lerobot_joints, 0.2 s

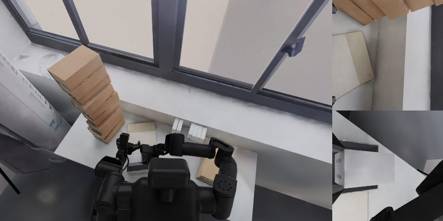R joints -57 -23 82 -117 -42 54 18, 266 149 140, -11 65 -75, 99 17 1, 50. L joints 21 13 11 -161 23 80 6, 359 235 221, 81 -9 -58, -13 -99 -4, 107. Camera -84 15 1325, 52 0 -85, 5 -100 3
{"right_j1.pos": -56.9, "right_j2.pos": -23.3, "right_j3.pos": 81.8, "right_j4.pos": -116.9, "right_j5.pos": -42.0, "right_j6.pos": 54.4, "right_j7.pos": 17.9, "right_grip.pos": 47, "left_j1.pos": 21.2, "left_j2.pos": 13.0, "left_j3.pos": 11.2, "left_j4.pos": -161.0, "left_j5.pos": 23.5, "left_j6.pos": 79.8, "left_j7.pos": 5.7, "left_grip.pos": 100}

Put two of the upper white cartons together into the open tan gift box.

{"right_j1.pos": -54.8, "right_j2.pos": -22.2, "right_j3.pos": 84.6, "right_j4.pos": -112.6, "right_j5.pos": -39.0, "right_j6.pos": 50.4, "right_j7.pos": 18.2, "right_grip.pos": 38, "left_j1.pos": 21.2, "left_j2.pos": 13.0, "left_j3.pos": 11.2, "left_j4.pos": -161.0, "left_j5.pos": 23.5, "left_j6.pos": 79.8, "left_j7.pos": 5.7, "left_grip.pos": 100}
